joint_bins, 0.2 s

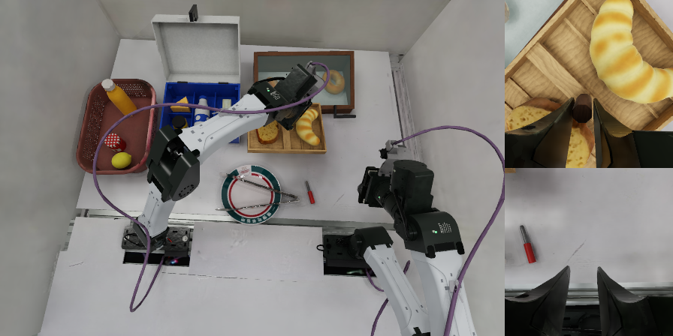R joints 9 30 40 -59 6 8, 157 -294 161, 65 -1 -76, -2 -100 -1, 30. L joints -49 123 112 -41 -3 -5, 370 -82 145, 45 -39 -80, -66 -75 -1, 18. Camera -26 25 839, 31 0 -95, 5 -100 2

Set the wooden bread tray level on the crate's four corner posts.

204 134 113 130 179 197 87 144 114 113 129 140 141 0
